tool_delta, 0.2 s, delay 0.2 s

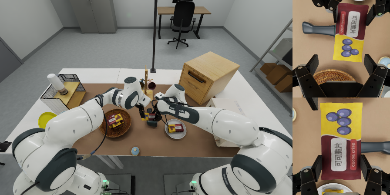R 51 801 490, -41 91 -2, -3 1 100, 66. L -28 764 504, 19 98 2, 13 0 -99, 87. Camera 964, -1 76 65, 100 1 0

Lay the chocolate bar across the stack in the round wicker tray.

R506504506499500500460 L497514525497502510501
